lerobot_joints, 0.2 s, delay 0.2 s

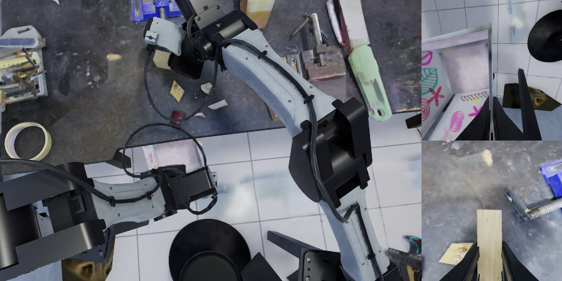R joints 41 145 127 -43 -20 -39, 420 121 62, 13 55 -82, 99 -12 7, 24. L joints -63 111 37 -10 -13 15, 156 88 -79, 25 0 -97, -94 -22 -25, 3. Camera 107 -1 704, 21 2 -98, 12 -99 0
{"right_j1.pos": 40.5, "right_j2.pos": 144.7, "right_j3.pos": 126.9, "right_j4.pos": -43.4, "right_j5.pos": -19.8, "right_j6.pos": -38.9, "right_grip.pos": 24, "left_j1.pos": -62.6, "left_j2.pos": 111.0, "left_j3.pos": 37.2, "left_j4.pos": -9.5, "left_j5.pos": -13.1, "left_j6.pos": 15.5, "left_grip.pos": 4}

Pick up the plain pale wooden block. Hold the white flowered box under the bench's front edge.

{"right_j1.pos": 40.4, "right_j2.pos": 144.5, "right_j3.pos": 126.3, "right_j4.pos": -42.7, "right_j5.pos": -19.4, "right_j6.pos": -38.9, "right_grip.pos": 0, "left_j1.pos": -62.4, "left_j2.pos": 110.6, "left_j3.pos": 37.7, "left_j4.pos": -9.3, "left_j5.pos": -13.8, "left_j6.pos": 15.6, "left_grip.pos": 2}
